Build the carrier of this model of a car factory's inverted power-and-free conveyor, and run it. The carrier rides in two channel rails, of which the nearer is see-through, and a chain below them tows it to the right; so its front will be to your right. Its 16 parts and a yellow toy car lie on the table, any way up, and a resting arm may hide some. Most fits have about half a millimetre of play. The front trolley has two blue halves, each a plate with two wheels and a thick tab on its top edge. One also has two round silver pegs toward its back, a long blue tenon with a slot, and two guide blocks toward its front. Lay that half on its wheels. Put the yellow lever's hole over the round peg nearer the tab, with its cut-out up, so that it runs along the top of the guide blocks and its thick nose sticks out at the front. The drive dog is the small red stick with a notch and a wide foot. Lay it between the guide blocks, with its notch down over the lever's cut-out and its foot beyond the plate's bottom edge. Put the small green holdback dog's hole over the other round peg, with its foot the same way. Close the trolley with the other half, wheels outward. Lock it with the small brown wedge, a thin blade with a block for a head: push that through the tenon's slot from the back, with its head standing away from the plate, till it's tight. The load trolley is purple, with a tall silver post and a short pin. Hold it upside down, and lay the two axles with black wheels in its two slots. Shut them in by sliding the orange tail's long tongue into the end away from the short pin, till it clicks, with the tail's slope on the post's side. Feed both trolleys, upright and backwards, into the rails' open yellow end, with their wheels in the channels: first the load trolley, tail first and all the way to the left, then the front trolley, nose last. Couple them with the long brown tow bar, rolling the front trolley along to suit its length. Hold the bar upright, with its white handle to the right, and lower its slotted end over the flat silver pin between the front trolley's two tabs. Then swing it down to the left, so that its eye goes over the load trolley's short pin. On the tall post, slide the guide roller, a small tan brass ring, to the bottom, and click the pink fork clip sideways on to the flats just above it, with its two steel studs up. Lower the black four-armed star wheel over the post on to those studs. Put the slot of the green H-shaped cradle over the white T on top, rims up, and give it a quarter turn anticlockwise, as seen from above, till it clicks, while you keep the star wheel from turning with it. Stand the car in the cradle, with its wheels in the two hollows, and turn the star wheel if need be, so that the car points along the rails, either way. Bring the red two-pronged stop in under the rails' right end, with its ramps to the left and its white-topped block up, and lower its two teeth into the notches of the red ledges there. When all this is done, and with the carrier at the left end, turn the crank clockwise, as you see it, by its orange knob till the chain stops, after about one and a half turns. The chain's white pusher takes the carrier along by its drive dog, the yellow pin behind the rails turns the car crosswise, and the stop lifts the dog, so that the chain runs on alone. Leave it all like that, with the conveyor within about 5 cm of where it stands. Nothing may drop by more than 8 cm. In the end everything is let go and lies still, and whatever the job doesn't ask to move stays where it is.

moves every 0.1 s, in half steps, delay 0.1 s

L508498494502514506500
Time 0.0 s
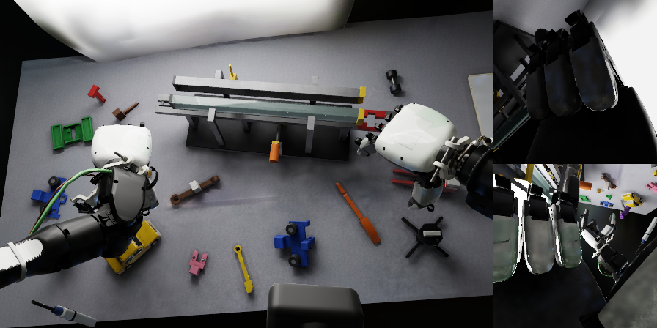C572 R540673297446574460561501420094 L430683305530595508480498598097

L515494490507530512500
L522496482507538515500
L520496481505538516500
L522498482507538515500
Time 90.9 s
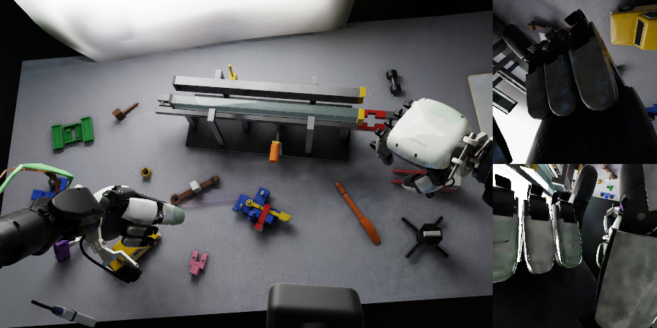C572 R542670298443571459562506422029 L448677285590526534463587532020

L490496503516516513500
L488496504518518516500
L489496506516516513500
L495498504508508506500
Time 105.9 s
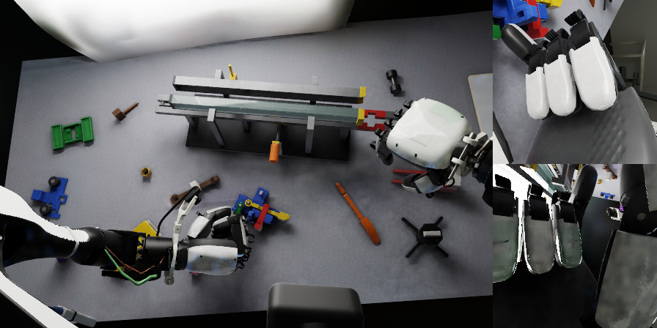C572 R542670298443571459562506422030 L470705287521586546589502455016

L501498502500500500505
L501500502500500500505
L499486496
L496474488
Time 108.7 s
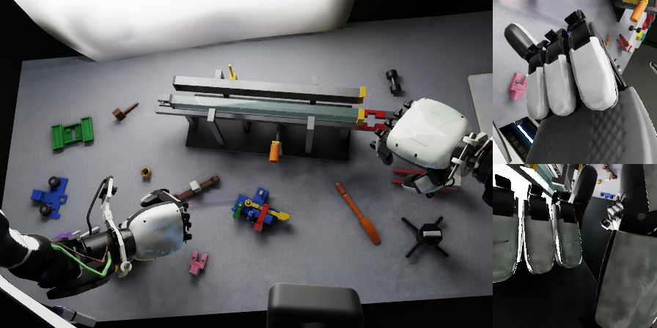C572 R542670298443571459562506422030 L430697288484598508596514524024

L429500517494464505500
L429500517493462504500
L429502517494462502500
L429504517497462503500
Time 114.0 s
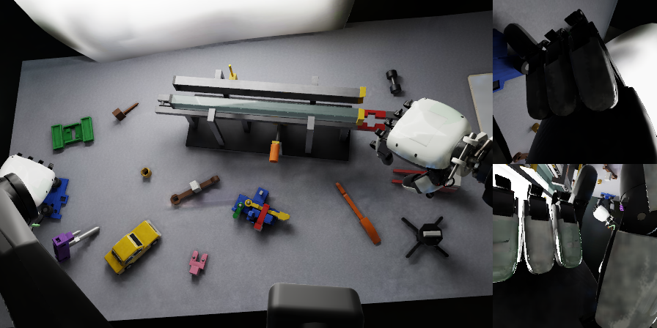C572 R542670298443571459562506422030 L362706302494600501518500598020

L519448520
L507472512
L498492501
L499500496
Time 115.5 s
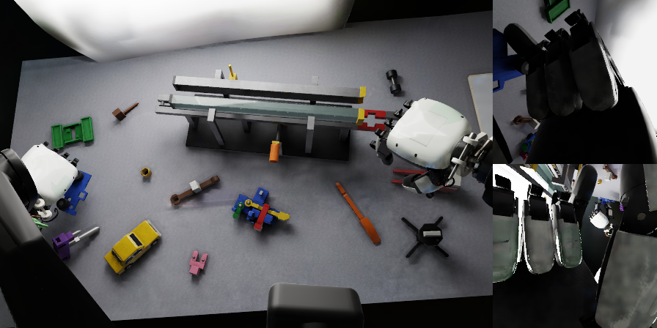C572 R542670298443571459562506422030 L379696304494600503543500590020

L562486501500524497490
L561486502502524499490
L567486503503530500490
L561488502502526496490
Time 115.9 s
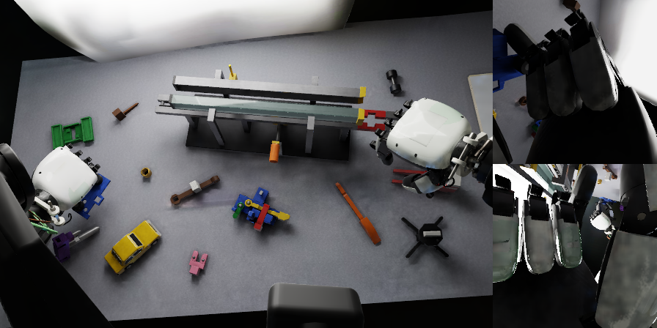C572 R542670298443571459562506422030 L392694303494600504560500580020

L561488502500524497490
L568488501501528502490
L558490502502524499490
L557490500500524497490
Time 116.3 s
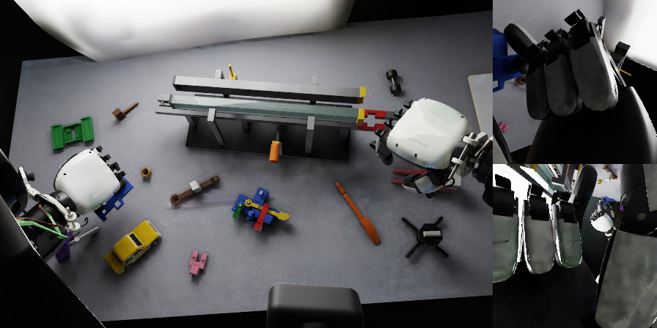C572 R542670298443571459562506422030 L404692303497600505573499569020

L565490501502530499490
L559490503502524499490
L558492502502524499490
L565492501503528500490
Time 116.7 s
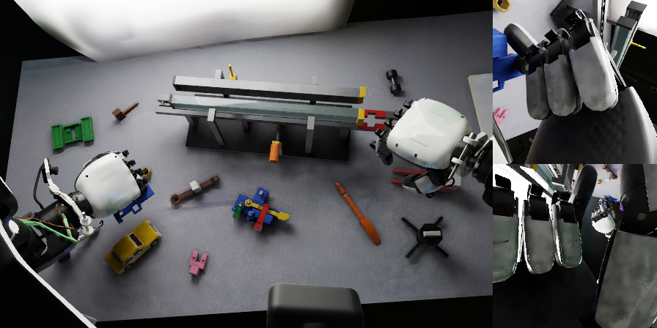C572 R542670298443571459562506422030 L415692303497600505584499555020

L558492502502524499490
L558494502502524499490
L564494502501530502490
L555494501502524499490
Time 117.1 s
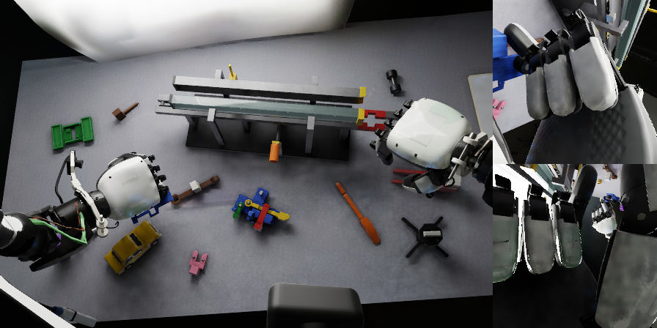C572 R542670298443571459562506422030 L428691302499600506593499537020

L555496501502524499490
L564500499500528500490
L558498502502524499490
L558498502502524499490
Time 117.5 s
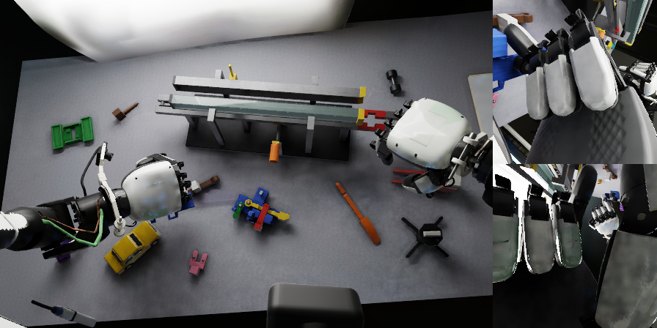C572 R542670298443571459562506422030 L439690302501600507598498520020

L567502500500528500490
L559500503502524499490
L559502503503524497490
L567504503503530500490
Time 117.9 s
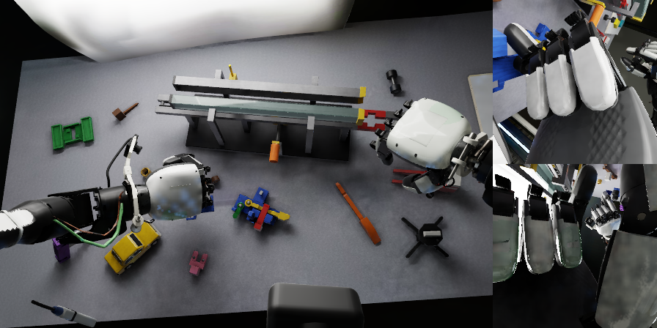C572 R542670298443571459562506422030 L450691301501600506600499504020

L558502505504524499490
L556502506504524499490
L564506502500528500490
L559502506503524497490
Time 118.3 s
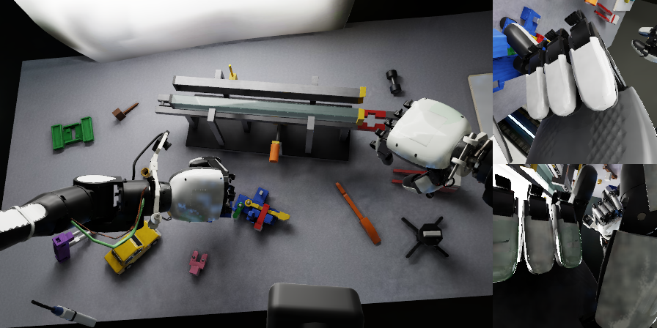C572 R542670298443571459562506422030 L462692301502600505599498485020

L562504506503526497490
L559508503503526500490
L562504506504524499490
L538502502502514499490
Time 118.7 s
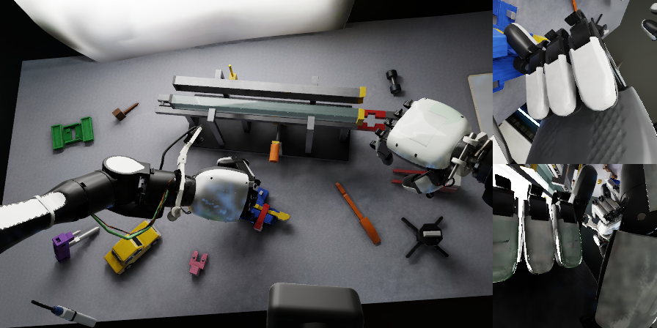C572 R542670298443571459562506422030 L473693301503600505595498469020

L532502505503512497490
L528504503502512499490
L533504502500512497490
L530502499500512497490
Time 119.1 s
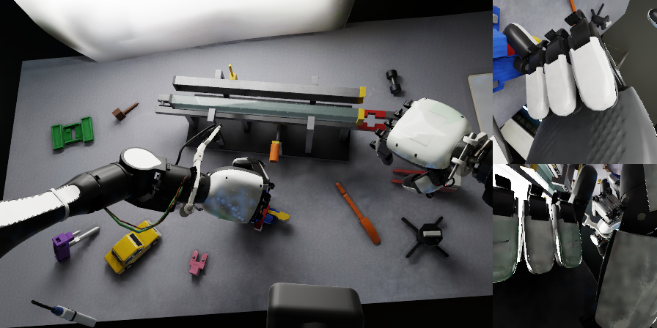C572 R542670298443571459562506422030 L478694301504600506592498462020

L524502501502510499490
L520500502502508499490
L518502503499506498490
L520500502499508498490
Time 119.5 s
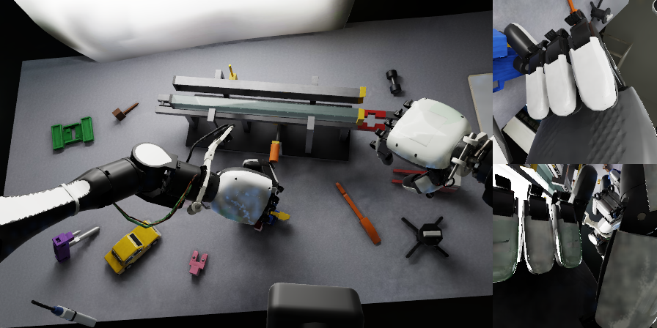C572 R542670298443571459562506422030 L481694301505600505590498457020

L520500502502508499490
L514500501
L507500502
L503498503
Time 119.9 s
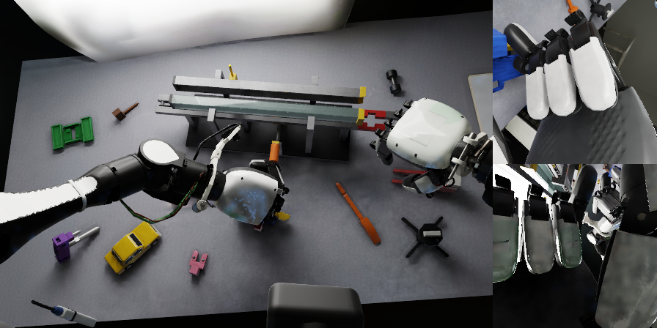C572 R542670298443571459562506422030 L483695301505600506589498454020

L503498503
L503498503
L504498502
hold
hold
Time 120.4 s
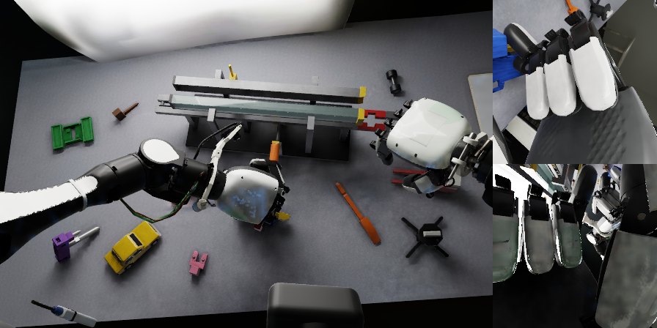C572 R542670298443571459562506422030 L484694301506600506589498454020

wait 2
L500504500
L500508500502500499490
L500512500
L497514500
L497514500
L497514500
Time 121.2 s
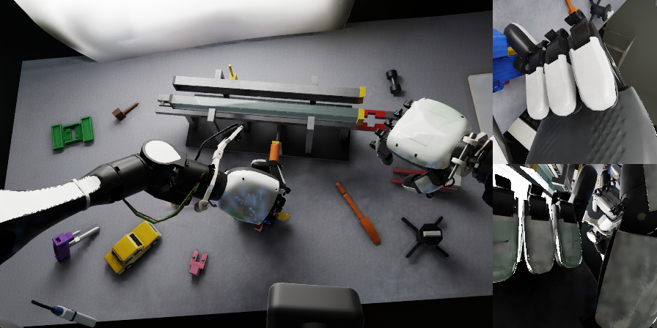C572 R542670298443571459562506422030 L484696301507600507588497453020

L499516498
L499516498
L499516498
L499516498
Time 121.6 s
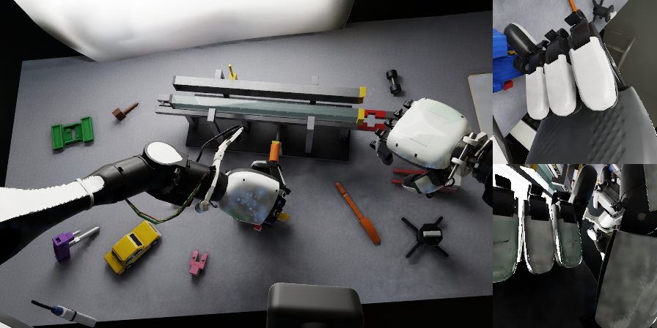C572 R542670298443571459562506422030 L484698301507600507588497453020

L497516500
L497514500
L499510498
L499506498
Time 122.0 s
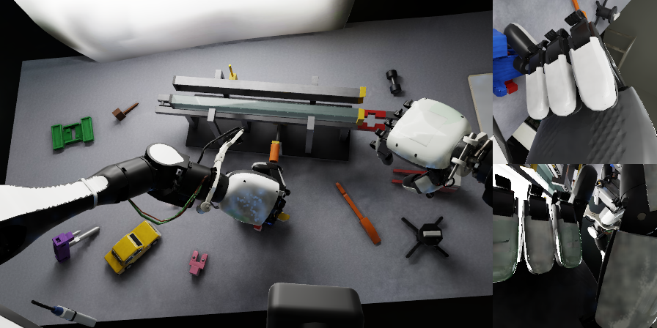C572 R542670298443571459562506422030 L484701301507600506588497453020

hold
hold
hold
hold
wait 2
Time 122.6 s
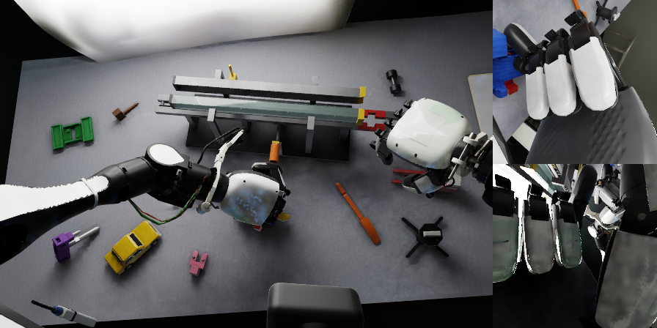C572 R542670298443571459562506422030 L484701301507600506589497454020

L499502498500500500514
L499502498500500500513
L499500498500500500510
L500498500500500500506
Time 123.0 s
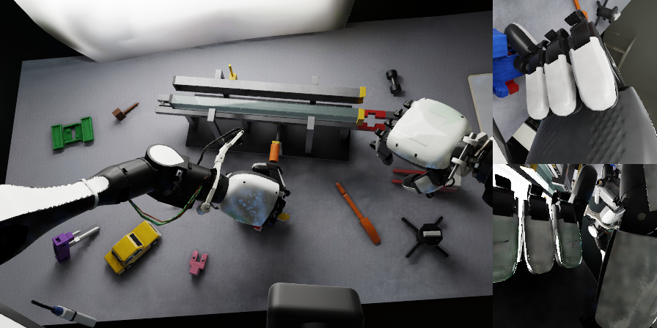C572 R542670298443571459562506422030 L484701301507600506588497453023

L501498502500500500505
L501498502500500500505
L501498502500500500505
L500482500502500499505
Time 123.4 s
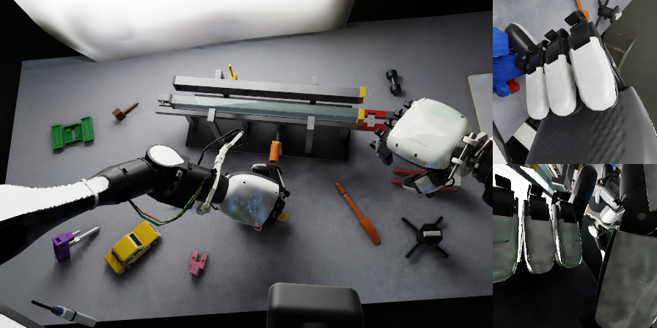C572 R542670298443571459562506422030 L484701301506600506588497453024

L500468497
L496442495
L493424495
L494446499
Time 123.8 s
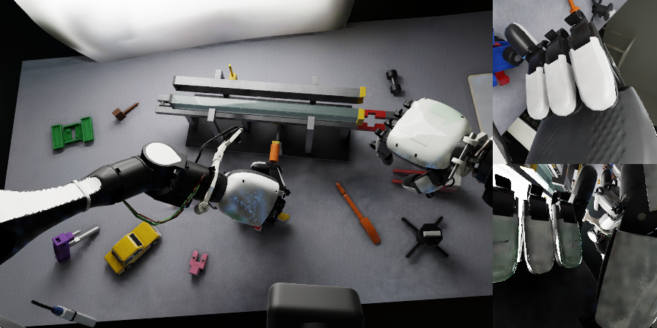C572 R542670298443571459562506422030 L484692300506600506589497454025

L494478502
L496498501
hold
hold
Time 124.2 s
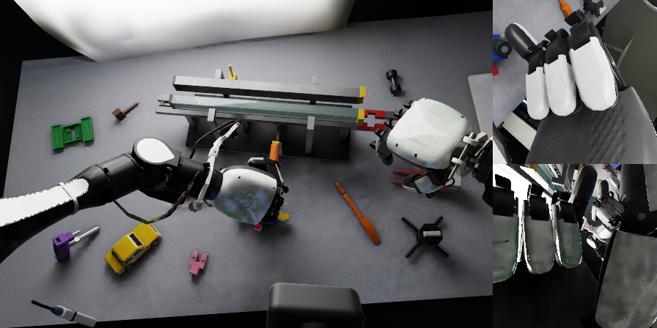C572 R542670298443571459562506422030 L483690300507600507588497453025

L487480506498488501500
L476460515498476501500
L463446525500466503500
L456444525498460504500
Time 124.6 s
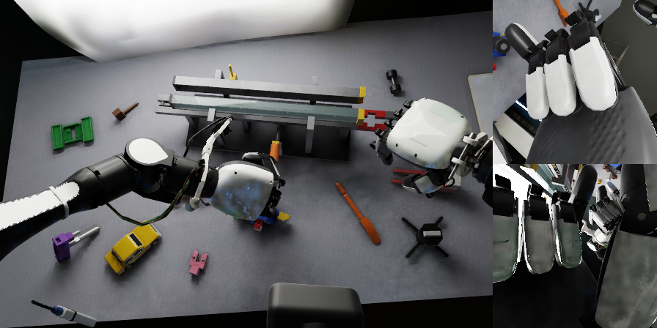C572 R542670298443571459562506422030 L480684302504600505594498466025

L453448525498458501500
L455452524499460498500
L455458524496458498500
L456460525496458498500
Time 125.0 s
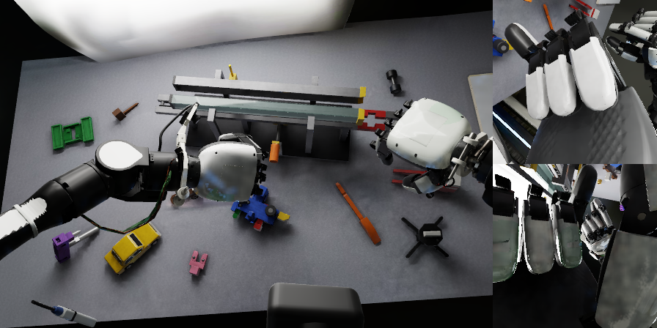C572 R542670298443571459562506422030 L470675307503600502600497497025

L456464525495460497500
L456466525496460495500
L456468525495460494500
L456472523494458492500
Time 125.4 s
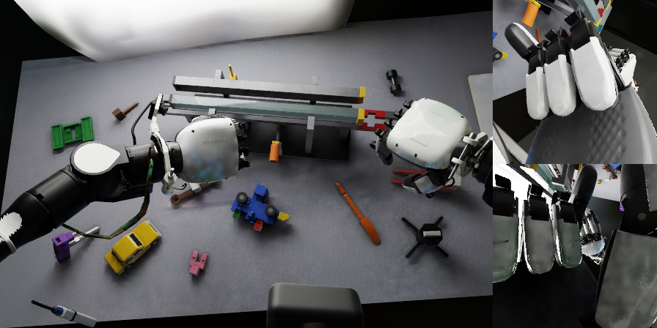C572 R542670298443571459562506422030 L464669311506600498598494521025

L458474524495460491500
L459478523492460491500
L458480524492460491500
L453482528495462491500
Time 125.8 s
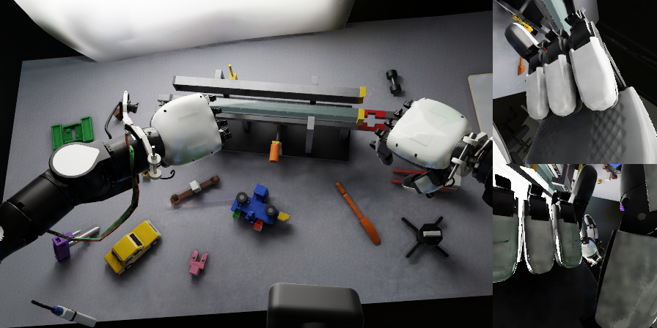C572 R542670298443571459562506422030 L456665315514599495587490548025

L455486527494460489500
L456488525491460486500
L456490525493462488500
L455494524491462489500
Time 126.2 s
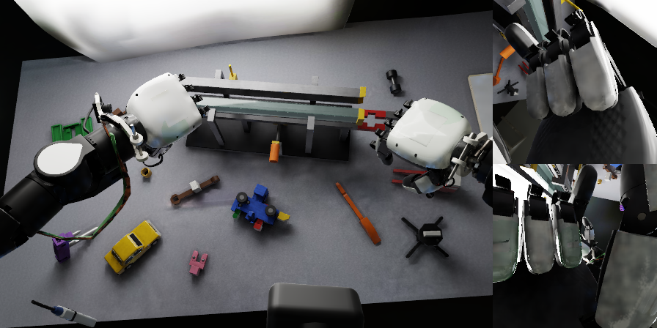C572 R542670298443571459562506422030 L449663319524597494571487569025

L456498525490462488500
L457498527490462488500
L457502527491462489500
L456506525491462489500
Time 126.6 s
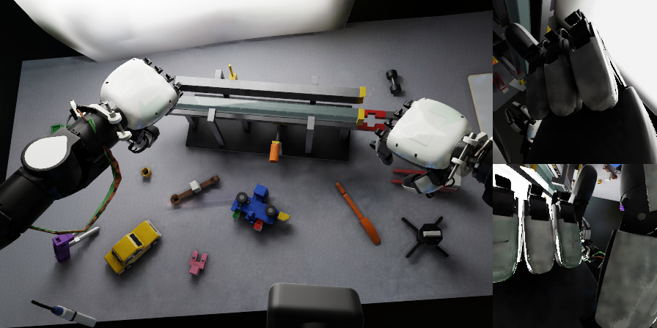C572 R542670298443571459562506422030 L441663324534594494549487586025

L458510524490462488500
L458514524488462489500
L456518525490462490500
L459520526490462490500
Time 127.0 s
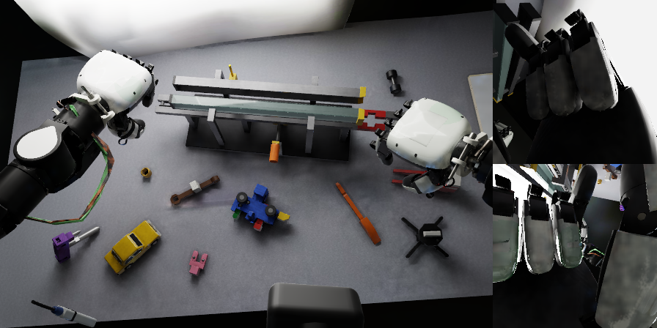C572 R542670298443571459562506422030 L433666328544590498524491597025

L457524527491462492500
L456528525491462492500
L453532528492462496500
L453534528492462496500
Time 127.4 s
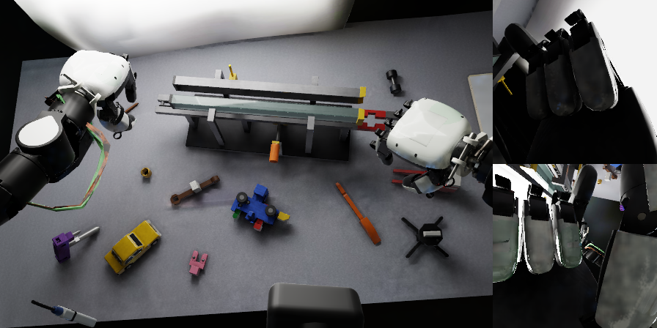C572 R542670298443571459562506422030 L424670333549587505497496600025

L453540528493460495500
L453544528495460497500
L450548528494462502500
L454550529496460501500
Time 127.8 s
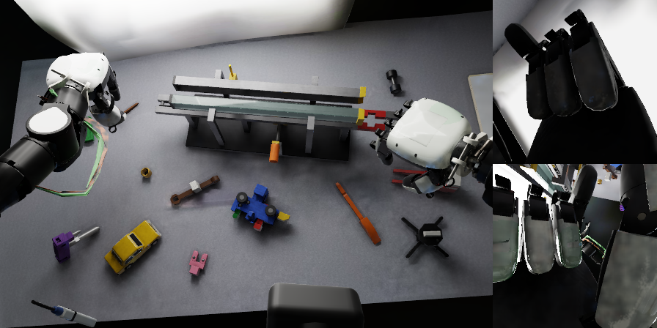C572 R542670298443571459562506422030 L415678338550585515469501595025

L459556528497462500500
L462554526498466501500
L471542518498476504500
L479536515500482503500
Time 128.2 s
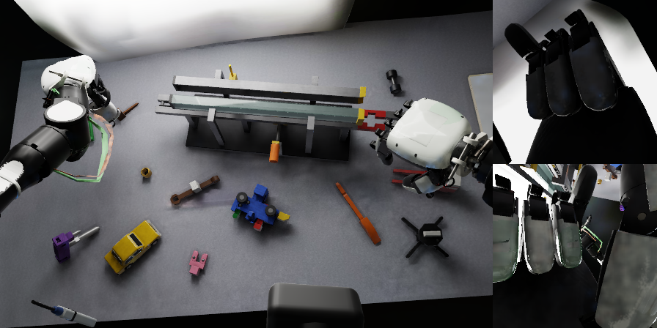C572 R542670298443571459562506422030 L407687342545586526448502585025

L483534511500486503500
L485530507500488503500
L491524508500490503500
L492520506500492503500
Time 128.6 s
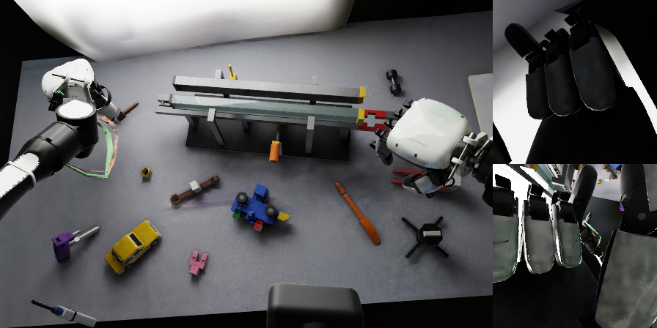C572 R542670298443571459562506422030 L404692344541586530440501580025

L492518506501494502500
L494516505500494500500
L493516504500494503500
L493516504500494503500
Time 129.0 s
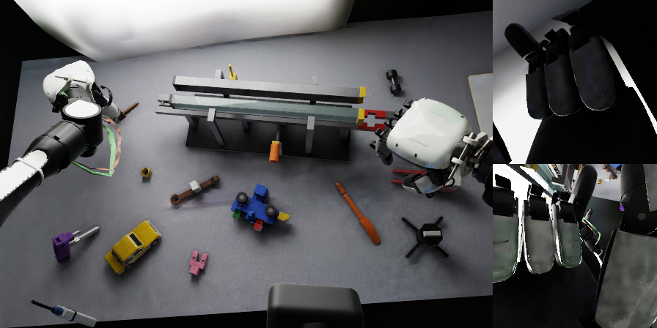C572 R542670298443571459562506422030 L403695345539586532437500577025

L495514504
L500506503
hold
hold
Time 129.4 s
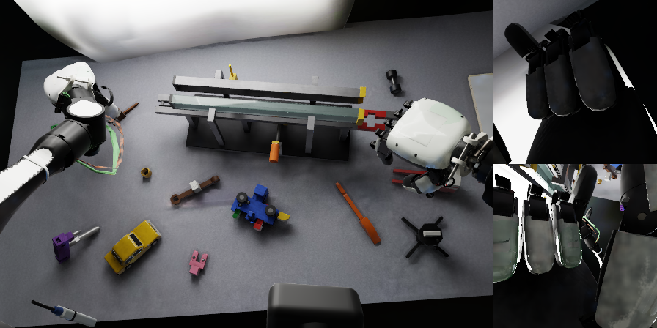C572 R542670298443571459562506422030 L402696346538587533436499576025

hold
L503526503
L504548505
L507552502
L511542501
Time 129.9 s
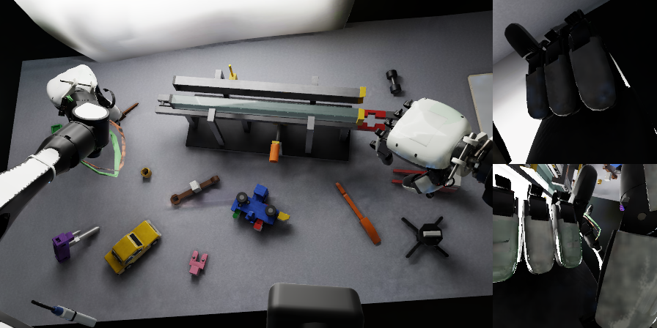C572 R542670298443571459562506422030 L402702346538587533435499576025

L507528502
L503518503
L501510502500500500474
L500504500500500500474
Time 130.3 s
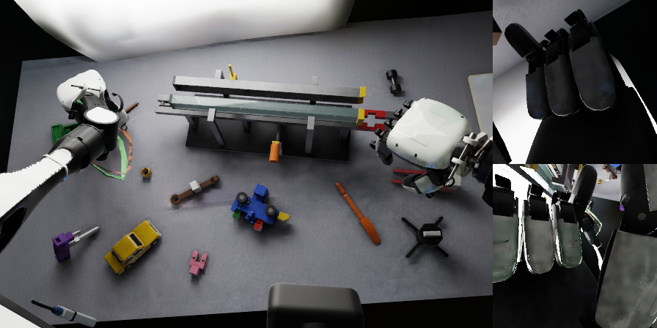C572 R542670298443571459562506422030 L403706347538586533435500576015

L500502500500500500483
L500502500500502500492
L500502500500502500492
L499502498500500500492
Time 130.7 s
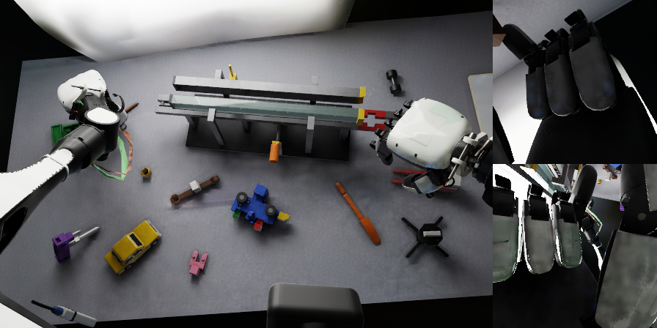C572 R542670298443571459562506422030 L403706347538586533435499576011

L499488498
L499474498
L498452501
L497432503
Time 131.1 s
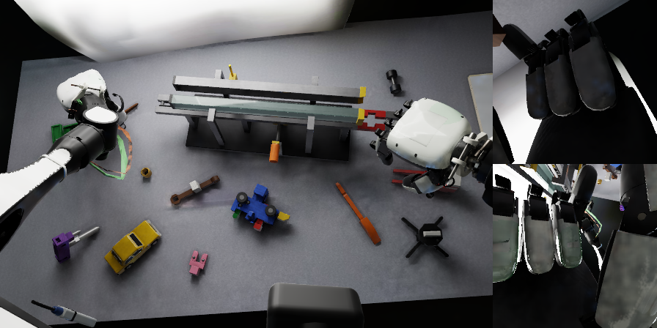C572 R542670298443571459562506422030 L404703346538587531436500577011

L495450504
L494476502
L496494501
hold
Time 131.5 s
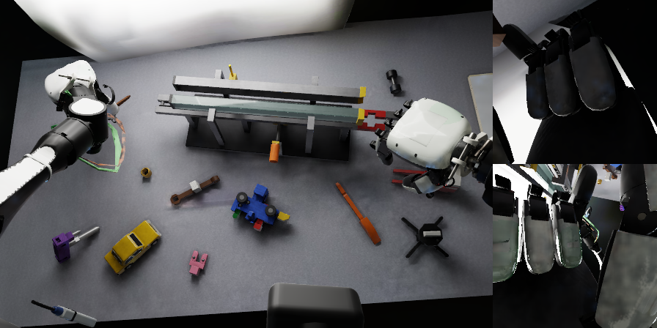C572 R542670298443571459562506422030 L403696347537587533435499576011

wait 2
R487502497508486501500 L515494483500508500492
R475504495516472500500 L528492467501514502492
R470506488514470501500 L539490450500522500492
R471508490513472503500 L543488442498526501492
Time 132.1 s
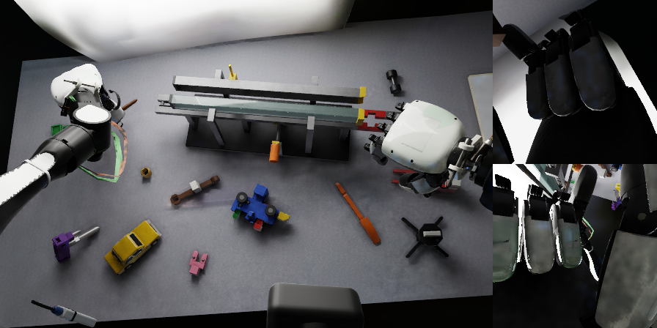C572 R539670298449575459573513433030 L408696342541586531442499581011

R477508491510476502500 L543488442500526503492
R478510489511476501500 L547490444501526502492
R477508491514476501500 L550492441500528500492
R477508491511476501500 L547492446498526501492
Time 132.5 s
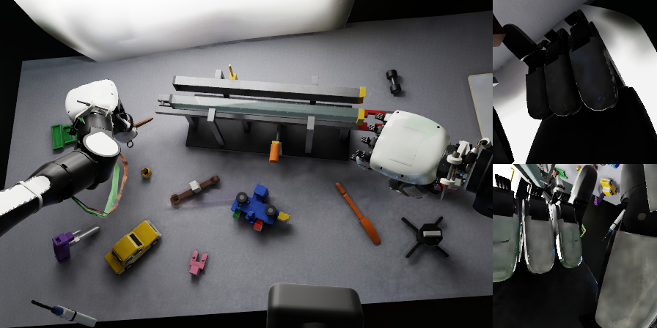C572 R535671296455579459583519447030 L418694331546586523458498591011

R477510491511476501500 L547492446500526503492
R477510493514474501500 L551492446500528500492
R477510491511478501500 L546496449500526500492
R475510492511476501496 L545498451500526500492
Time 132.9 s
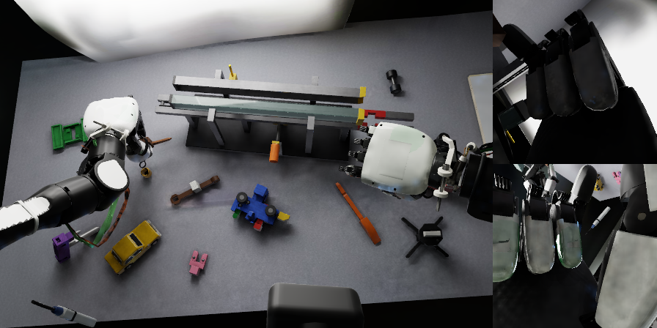C572 R530672295461583460590524463031 L428693322549586514475498597011

R474512490514474501500 L549498450501528502492
R477510493513478503500 L546498455500524503492
R477512491511476501500 L549500455500526500492
R475512492513474500500 L553500454500528500492
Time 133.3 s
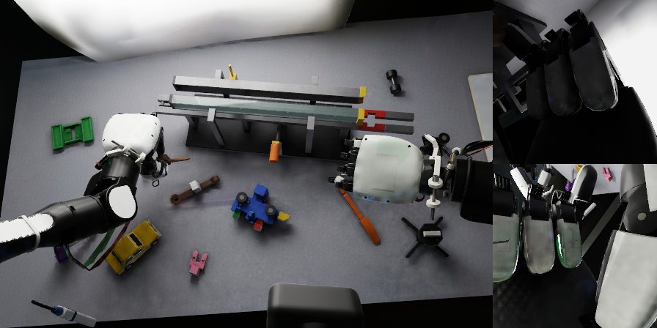C572 R526674294468587462594527481030 L437693313551586506493497600011

R477510493511478501500 L544502459501524502492
R474510493513478503500 L550506460500524500492
R474514493514474501500 L554508456500528500492
R475514492511476501500 L551508461499526498492
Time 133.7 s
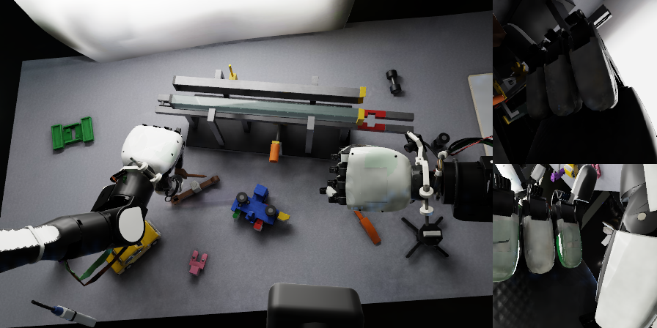C572 R522676292474590466596528499030 L446693306550587498511496599011

R472512494513476503500 L556512457499528498492
R471510496515472503500 L560512456500530500492
R473508496513478503500 L549512462500524500492
R472510497513478503500 L553514464500524497492
